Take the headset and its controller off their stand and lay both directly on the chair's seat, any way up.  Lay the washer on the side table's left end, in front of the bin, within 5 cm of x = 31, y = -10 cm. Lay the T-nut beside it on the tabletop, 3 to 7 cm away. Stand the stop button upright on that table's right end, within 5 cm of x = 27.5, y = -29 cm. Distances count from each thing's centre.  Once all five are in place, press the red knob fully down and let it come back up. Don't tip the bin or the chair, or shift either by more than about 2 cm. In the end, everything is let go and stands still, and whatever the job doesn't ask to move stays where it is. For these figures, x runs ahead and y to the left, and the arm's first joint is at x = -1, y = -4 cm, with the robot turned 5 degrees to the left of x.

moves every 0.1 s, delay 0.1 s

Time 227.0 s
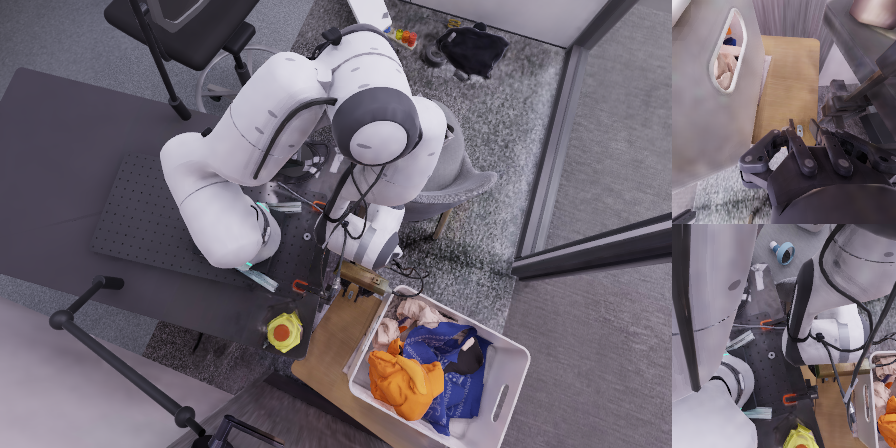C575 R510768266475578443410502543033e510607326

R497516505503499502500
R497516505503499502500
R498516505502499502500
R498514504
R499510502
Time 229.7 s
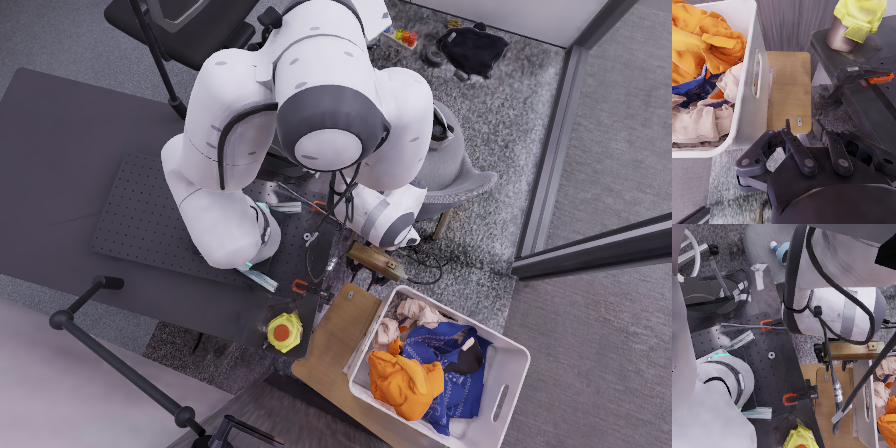C575 R516747275470577444414504550045e493587316

R453429547505529501500
R440454549505533501500
R434473548504536501500
R431486546502538500500
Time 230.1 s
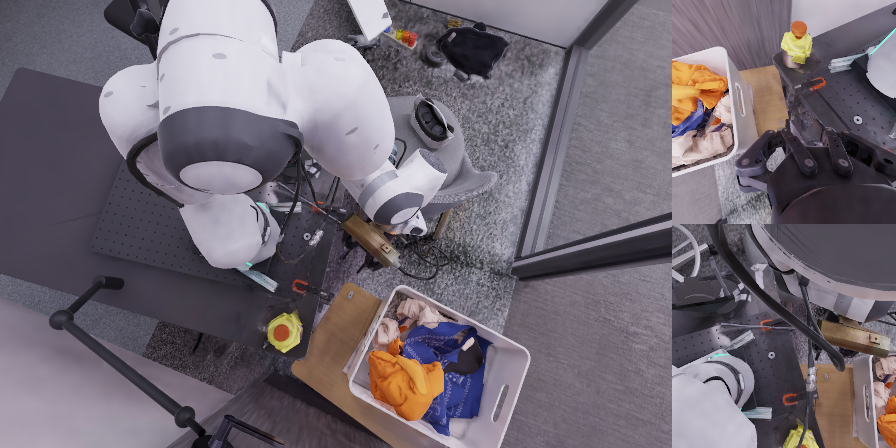C575 R508728286457580458432502573045e472574306

R430493545501539500500
R433496543501538500500
R436497542501536500500
R447505536502530500500
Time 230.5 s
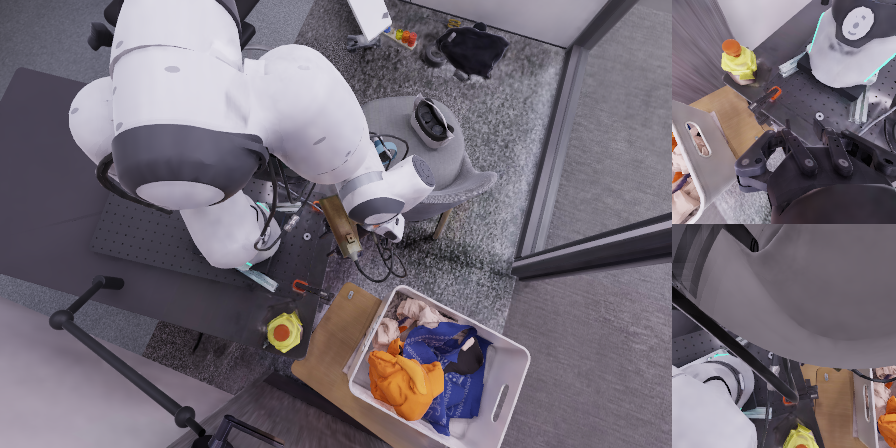C575 R491727297444580478465501594045e465571302

R457513530502524499500
R471523520502516499500
R480529512501510500500
R487528506500505501500
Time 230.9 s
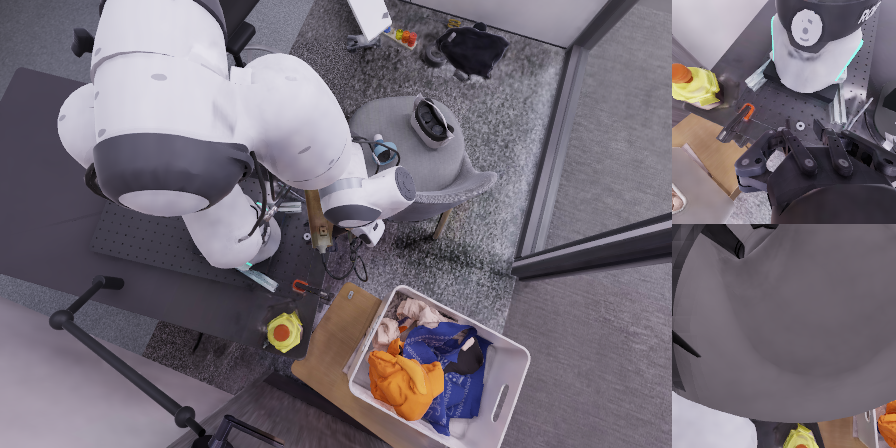C575 R481731305442581492487500599045e463571301

R490526502
R492518501
R494510501
R497505502
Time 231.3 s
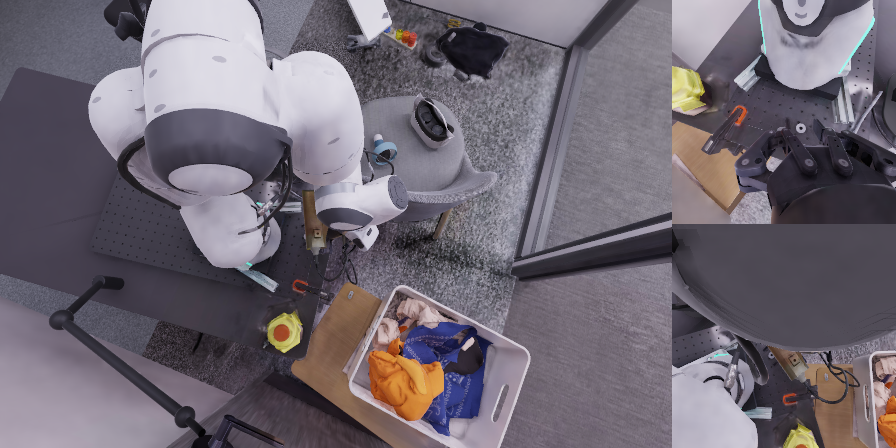C575 R479737305441581494491501600045e471573306

R498502504
R498501505
R497501505
R497501505
